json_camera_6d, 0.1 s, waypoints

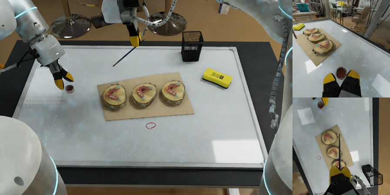R -30 -178 948, 15 68 71, 20 -73 66, 3. L -288 -40 1031, 50 80 32, -63 60 -50, 30. Camera 838, 0 -64 -77
{"right": {"position": [-0.030, -0.178, 0.948], "rotation": [-0.970, -0.043, 0.241, 0.195, -0.728, 0.657], "gripper": 0.003}, "left": {"position": [-0.288, -0.040, 1.031], "rotation": [0.593, -0.049, -0.803, -0.628, 0.596, -0.500], "gripper": 0.030}}

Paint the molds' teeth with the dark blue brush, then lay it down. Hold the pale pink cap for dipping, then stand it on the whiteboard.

{"right": {"position": [-0.049, -0.148, 0.942], "rotation": [-0.970, -0.030, 0.243, 0.187, -0.731, 0.656], "gripper": 0.000}, "left": {"position": [-0.287, -0.040, 1.031], "rotation": [0.595, -0.050, -0.802, -0.627, 0.595, -0.502], "gripper": 0.000}}
